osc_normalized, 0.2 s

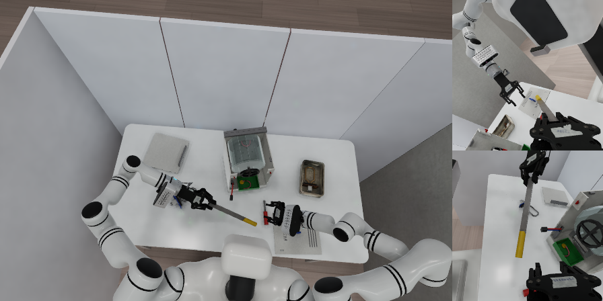R 277 -126 191, 26 59 -77, 97 -12 23, 40. L 271 100 238, -21 -88 -43, -59 46 -66, 21. Camera 34 44 1269, 41 2 -91, 9 -100 2

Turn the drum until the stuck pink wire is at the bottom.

[0.168, 0.165, -0.075, 0.182, -0.473, -0.086, -0.32, 0.025, 0.091, 0.015, 0.007, -0.560, -0.330, 1.00]
